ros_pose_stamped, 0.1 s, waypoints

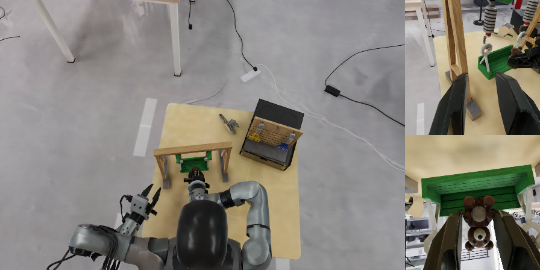R 297 48 85, 77 13 -63, -8 99 11, 26. L 205 183 161, 91 -38 -18, -38 -92 0, 26. Camera 9 22 1073, 42 1 -91, 7 -100 2
right_pose: {position: {x: 0.2974, y: 0.0481, z: 0.0846}, orientation: {x: -0.015, y: 0.903, z: 0.065, w: 0.425}}
right_gripper: {position: 0.0257}
left_pose: {position: {x: 0.2050, y: 0.1827, z: 0.1611}, orientation: {x: 0.754, y: -0.149, z: 0.627, w: 0.126}}
left_gripper: {position: 0.0256}

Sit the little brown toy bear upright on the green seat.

right_pose: {position: {x: 0.3093, y: 0.0496, z: 0.0815}, orientation: {x: -0.051, y: 0.877, z: 0.046, w: 0.476}}
right_gripper: {position: 0.0000}
left_pose: {position: {x: 0.2055, y: 0.1835, z: 0.1609}, orientation: {x: 0.755, y: -0.148, z: 0.626, w: 0.126}}
left_gripper: {position: 0.0260}
